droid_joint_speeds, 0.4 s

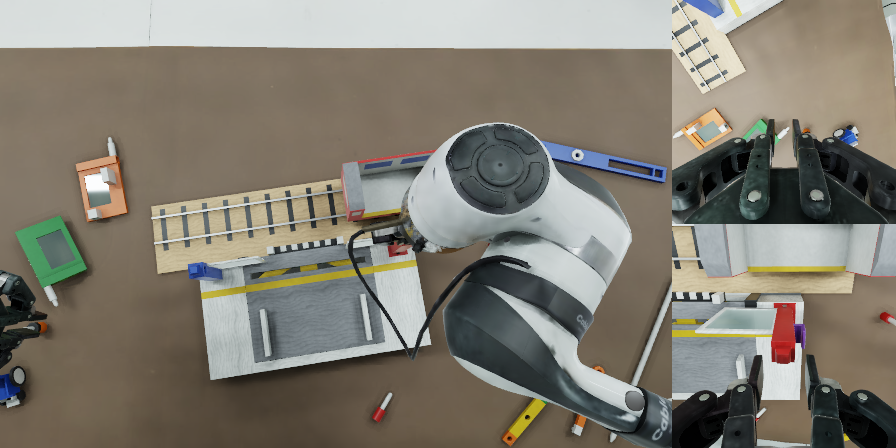R joints 144 -46 -93 -94 -44 94 48, 539 -104 211, -1 1 -100, 15 -99 -1, 34. L joints -80 -55 52 -127 40 87 70, 417 401 259, 0 0 -100, -95 31 0, 20. Camera 454 15 873, 15 -1 -99, 0 -100 1

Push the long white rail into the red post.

[-0.99, -0.02, 0.50, -0.74, -0.01, 0.21, 0.16, 0.61, 0.00, 0.00, 0.00, 0.00, 0.00, 0.00, 0.00, 0.77]
